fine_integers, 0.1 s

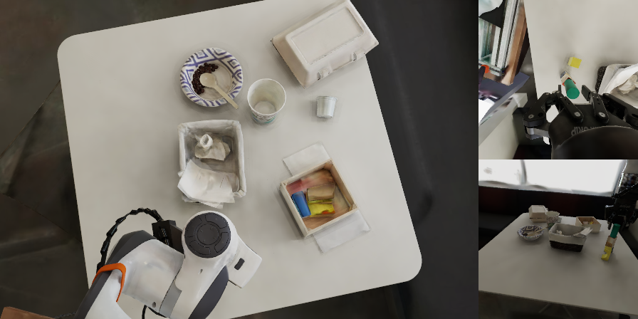R 327 -144 138, 0 0 -100, 92 40 0, 54. Camera 249 -211 1311, 23 6 -97, 25 -97 0
32726,-14445,13794,17167,26301,-27,5446

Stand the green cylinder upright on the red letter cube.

32420,-14370,16474,17158,26322,-47,5402
